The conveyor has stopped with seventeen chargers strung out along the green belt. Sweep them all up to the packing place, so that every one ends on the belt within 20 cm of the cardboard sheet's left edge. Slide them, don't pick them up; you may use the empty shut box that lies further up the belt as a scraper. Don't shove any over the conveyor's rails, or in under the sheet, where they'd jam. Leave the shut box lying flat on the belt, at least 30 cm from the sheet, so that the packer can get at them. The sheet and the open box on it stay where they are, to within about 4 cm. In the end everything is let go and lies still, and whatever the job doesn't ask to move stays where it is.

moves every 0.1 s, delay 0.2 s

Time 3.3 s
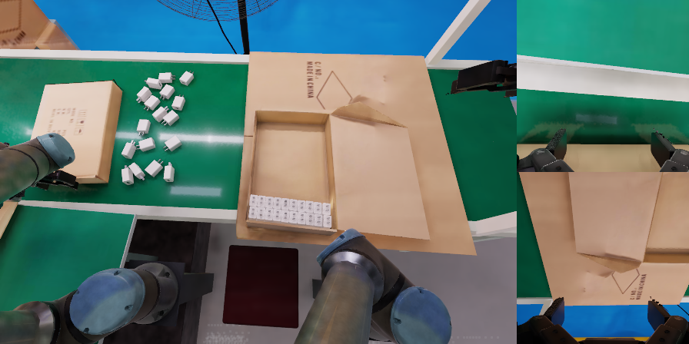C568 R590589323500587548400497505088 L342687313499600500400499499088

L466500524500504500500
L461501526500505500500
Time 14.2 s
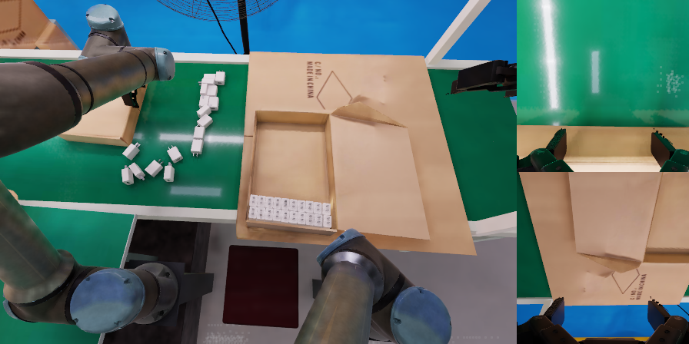C568 R590589323500587548400497505088 L386686397483598501494500400088

L495482500
L502466503500502500500
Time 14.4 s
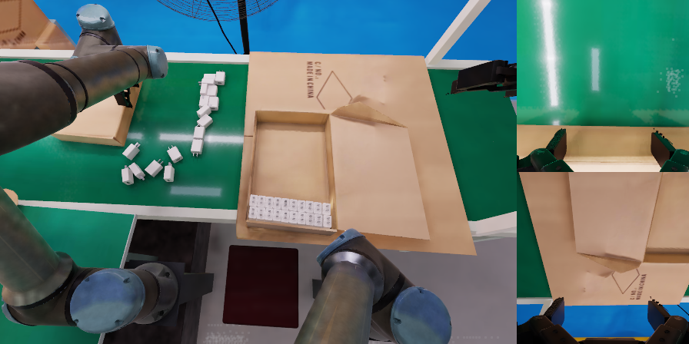C568 R590589323500587548400497505088 L381685397483598501494500400088

L502457508501503500500
L492467525502519501500
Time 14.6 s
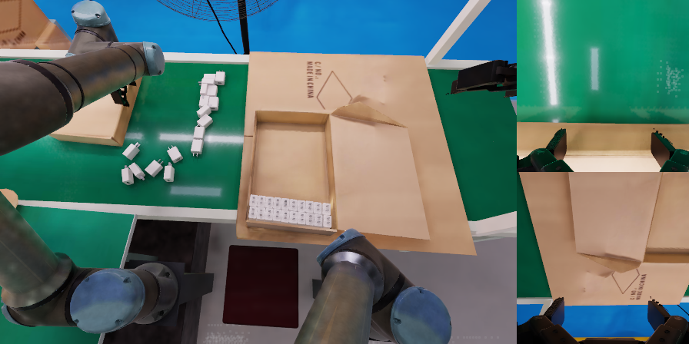C568 R590589323500587548400497505088 L380683397482598500494499400088

L482484541502533501500
L471499555502545502500
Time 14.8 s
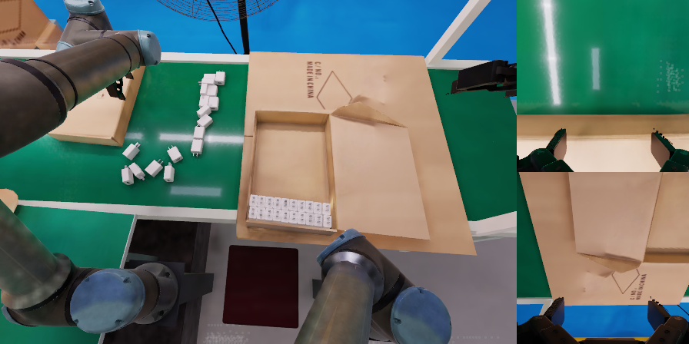C568 R590589323500587548400497505088 L381676398482598501492499400088

L469502558502545502500
L468504560503546502500
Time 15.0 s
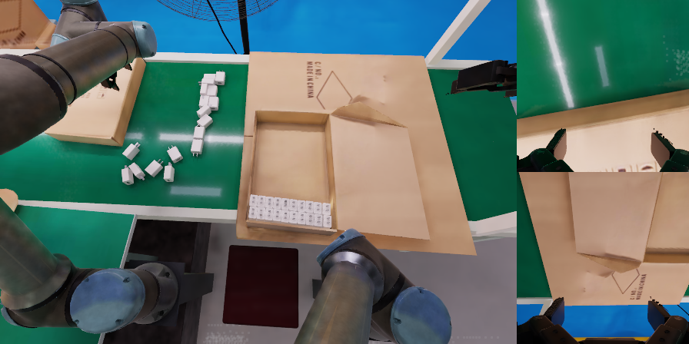C568 R590589323500587548400497505088 L378672405482598506473501404088

L468503560503546502500
L468503560503546502500
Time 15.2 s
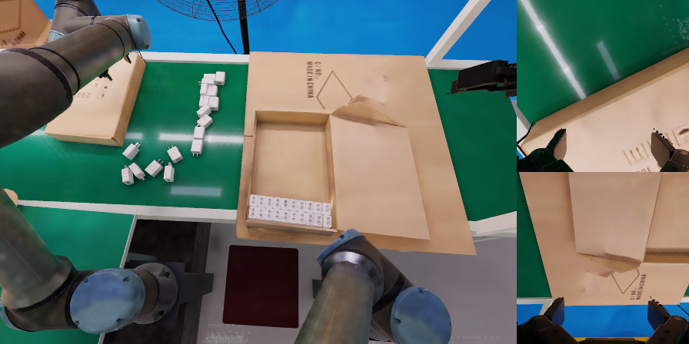C568 R590589323500587548400497505088 L372672418485598514440502420088

L468504560503546503500
L468504558502546503500
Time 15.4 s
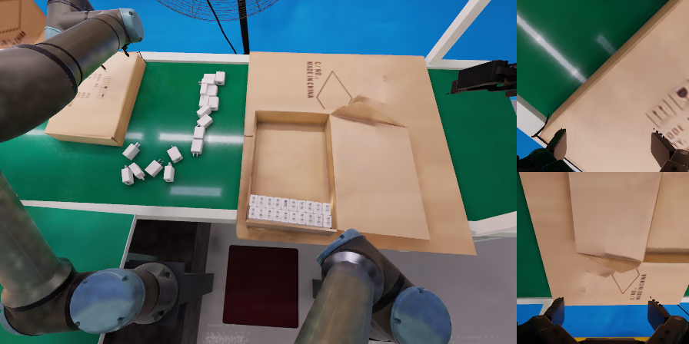C568 R590589323500587548400497505088 L367673427488598518424503435088

L469505556502545503500
L476504543501534502500
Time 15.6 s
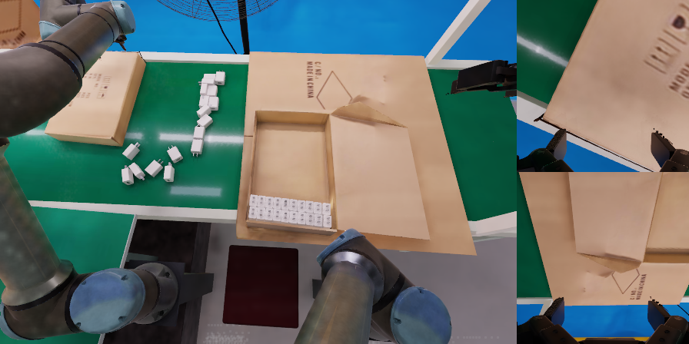C568 R590589323500587548400497505088 L361673441493597524406502467088

L484504530501524501500
L492502513500511500500
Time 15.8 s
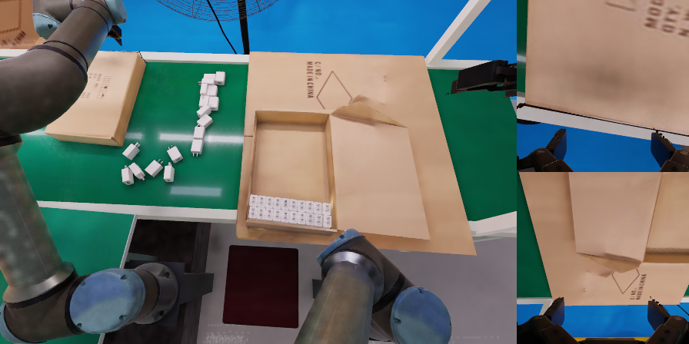C568 R590589323500587548400497505088 L355674451499596527400500494088

L496501505500505500500
hold
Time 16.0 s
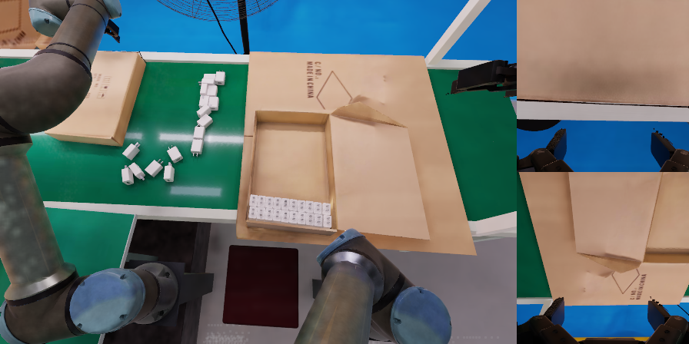C568 R590589323500587548400497505088 L353674456502596527400500507088

hold
hold
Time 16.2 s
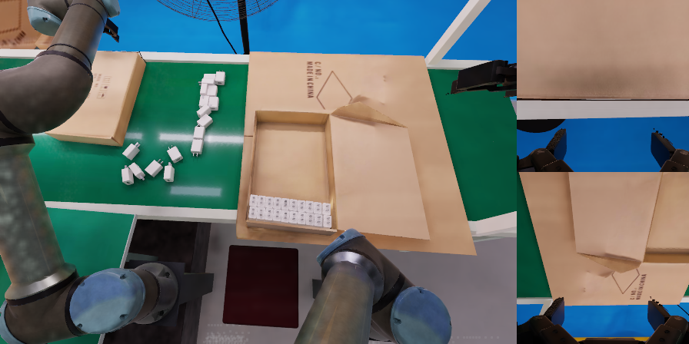C568 R590589323500587548400497505088 L352674456503596527400500509088

hold
L500509500
L500517501501499500500
L500529502
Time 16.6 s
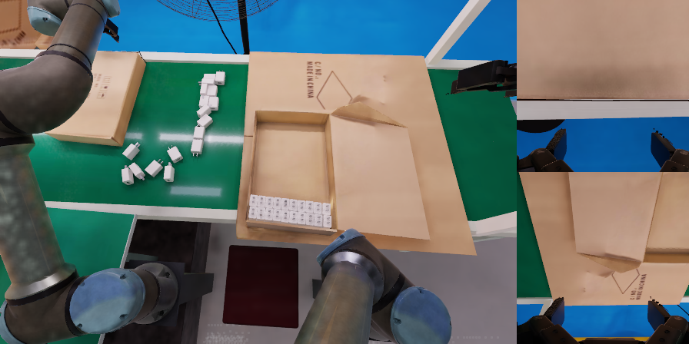C568 R590589323500587548400497505088 L352675456503596527400500509088

L500535503
L500530498
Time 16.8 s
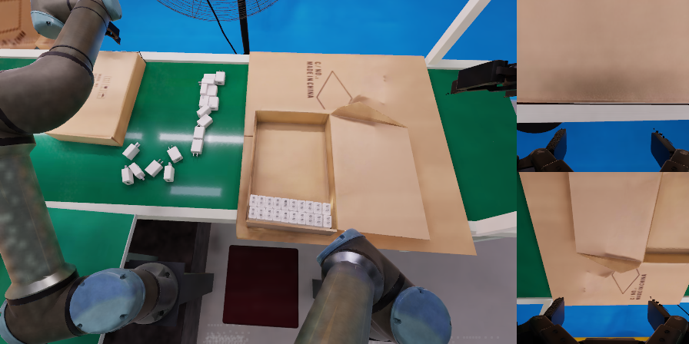C568 R590589323500587548400497505088 L352678456502596528400500509088

L500520493
L499507484
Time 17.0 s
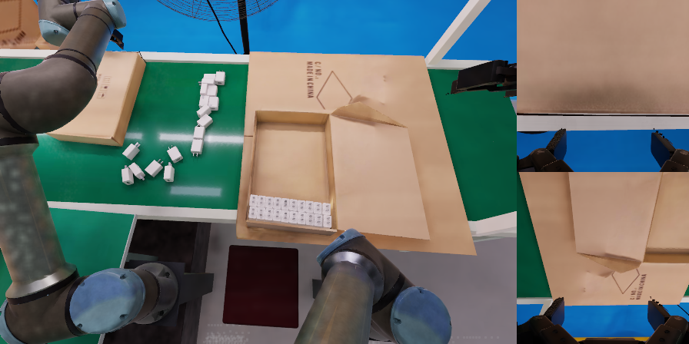C568 R590589323500587548400497505088 L352683457502596528400500508088

L498497481
L497494469
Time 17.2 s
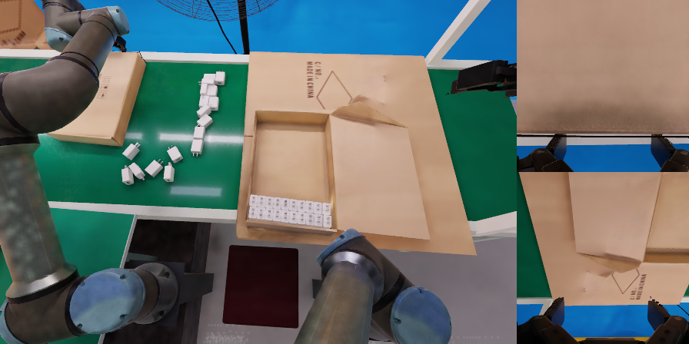C568 R590589323500587548400497505088 L352688455502596527400500509088

L498496462
L497497454
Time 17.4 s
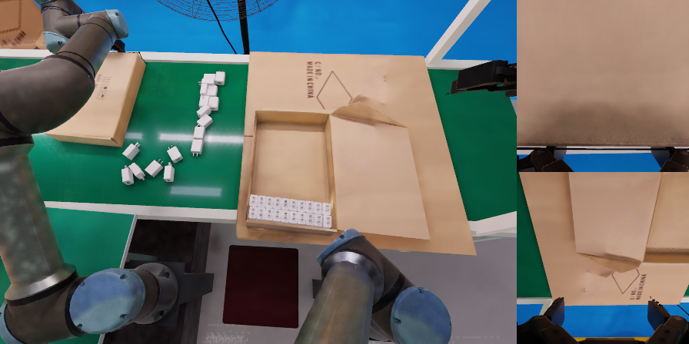C568 R590589323500587548400497505088 L352688451502596527400500509088

L497496454
L497497452
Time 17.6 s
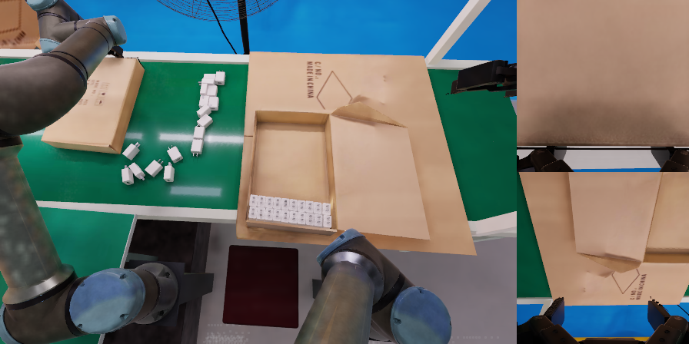C568 R590589323500587548400497505088 L352688443502596527400500509088

L497496453
L497498452
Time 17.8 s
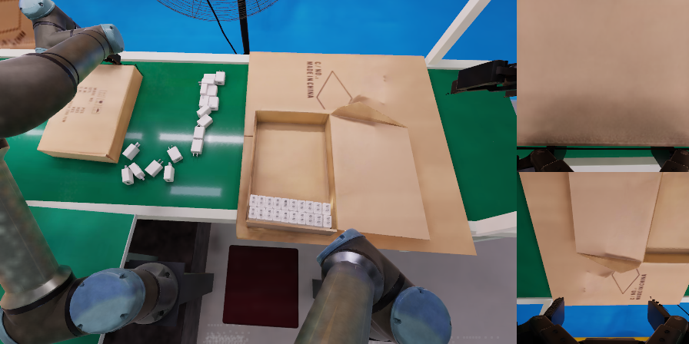C568 R590589323500587548400497505088 L351688435502596527400500509088

L496497453
L497498452
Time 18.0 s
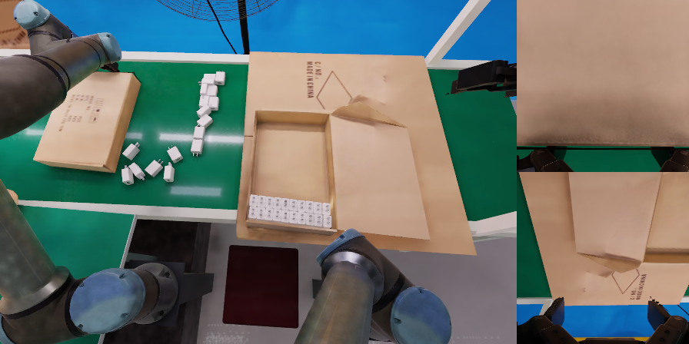C568 R590589323500587548400497505088 L351688428502596527400500509088

L497497453
L498497462
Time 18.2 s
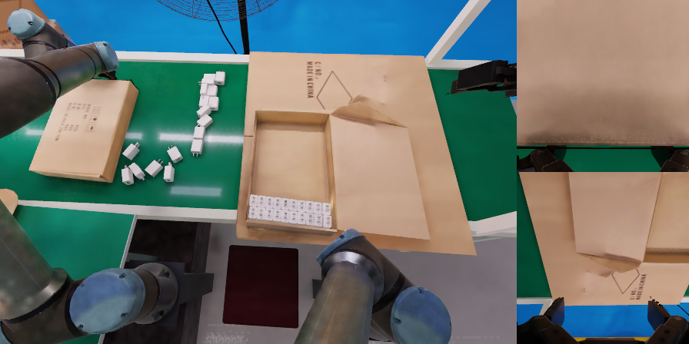C568 R590589323500587548400497505088 L350688417502596527400500509088

L498497471
L499488488
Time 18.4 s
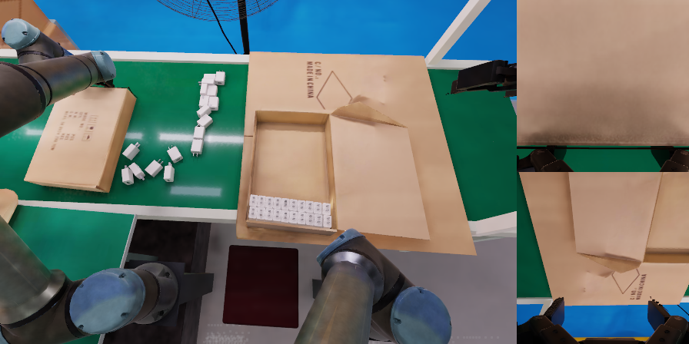C568 R590589323500587548400497505088 L350688408502596527400500509088

L499479496
L498462503500499500500
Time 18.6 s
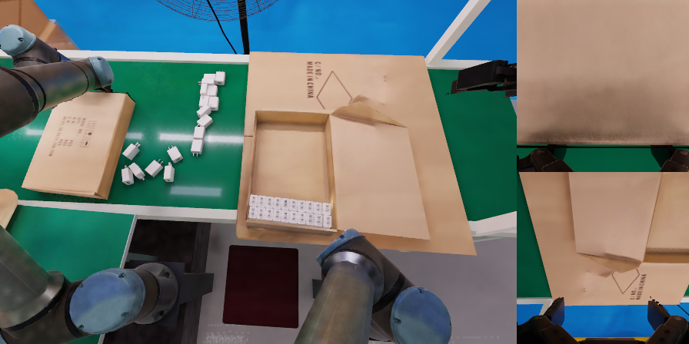C568 R590589323500587548400497505088 L349687404502596528400500509088

L496453502500498500500
L483463484500482499500
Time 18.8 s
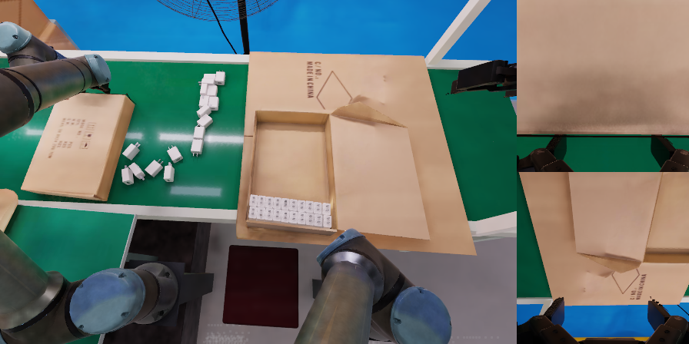C568 R590589323500587548400497505088 L349685403502596527400500509088

L472481465499468499500
L461496447498455498500
